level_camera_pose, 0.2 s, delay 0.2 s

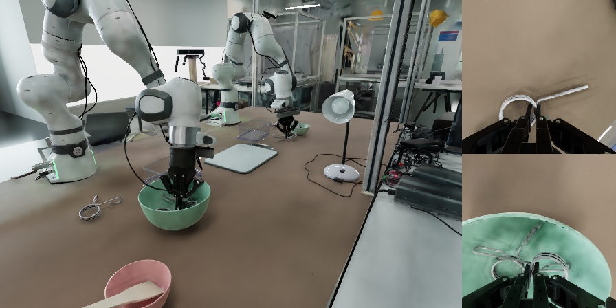R -147 409 661, -7 96 -27, 96 -1 -28, 9. L 314 442 1443, 14 99 1, -99 14 -3, 9. Camera 465, 0 36 93, 100 1 0
R463602415493596473596499472009 L579611611514599501401514497009

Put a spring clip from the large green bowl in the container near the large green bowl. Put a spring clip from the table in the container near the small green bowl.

R463582416492596474595499469000 L578597611514599501401514497000
